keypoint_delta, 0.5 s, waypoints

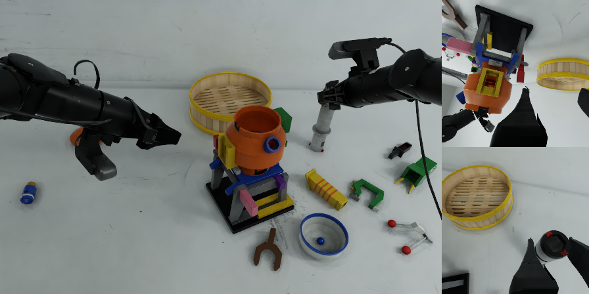R 241 364 563, -21 64 74, 96 0 27, 45. L -96 346 422, 65 64 42, -64 16 75, 62. Camera 515, 1 67 74, 100 -1 0

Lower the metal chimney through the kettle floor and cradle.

R501477497528501508477500493 L500500500497501503503499497
